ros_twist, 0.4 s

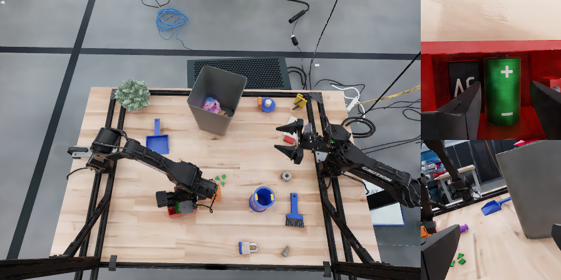R 73 -226 173, 19 98 -8, 94 -21 -25, 80. L -155 140 41, -30 19 -93, -23 94 26, 39. Camera -312 22 1031, 40 0 -92, 2 -100 0

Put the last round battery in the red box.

right_twist: {linear: {x: 0.000, y: 0.000, z: 0.000}, angular: {x: 0.00, y: 0.00, z: 0.00}}
right_gripper: {position: 0.080}
left_twist: {linear: {x: 0.009, y: -0.004, z: 0.068}, angular: {x: -0.01, y: 0.00, z: 0.00}}
left_gripper: {position: 0.042}
